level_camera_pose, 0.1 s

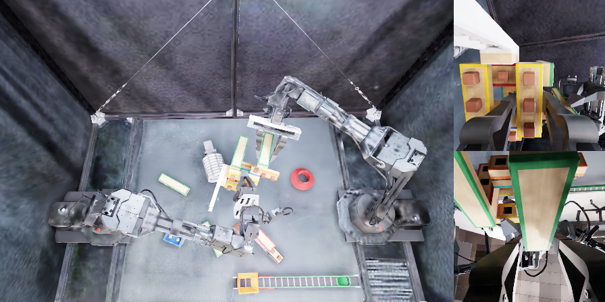R 99 771 317, -25 70 -67, 96 10 -25, 31. L 35 824 270, 2 25 97, 16 -96 24, 31. Camera 1056, -2 92 40, 100 2 0
R525693329475570433596510475031 L509706317502525597516404524031

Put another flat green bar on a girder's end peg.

R523694329474570433596510474000 L509706317502525597516404524000
